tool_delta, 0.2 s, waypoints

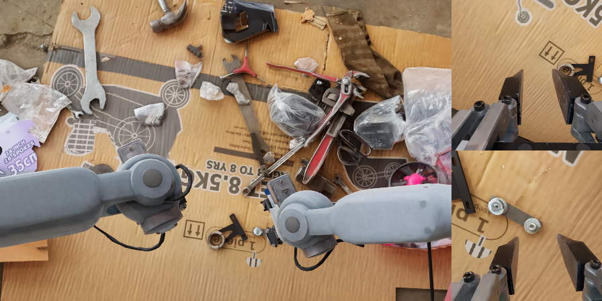R 124 1170 107, -3 100 0, 92 2 39, 39. L -117 1018 130, -3 100 0, 90 3 44, 28. Camera 1218, 0 97 24, 100 0 0

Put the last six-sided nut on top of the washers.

R494516450500501500501 L500500500500500500499
